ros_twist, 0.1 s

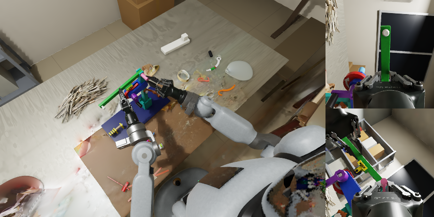R 556 -63 329, 79 54 28, 11 -58 81, 16. L 568 67 320, 99 -16 2, -1 9 100, 20. Camera 138 129 960, 36 -24 -90, -55 -83 0

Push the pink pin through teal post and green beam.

right_twist: {linear: {x: -0.002, y: 0.005, z: 0.002}, angular: {x: 0.61, y: 0.16, z: 0.01}}
right_gripper: {position: 0.000}
left_twist: {linear: {x: -0.001, y: 0.000, z: -0.010}, angular: {x: -0.04, y: -0.01, z: 0.00}}
left_gripper: {position: 0.000}
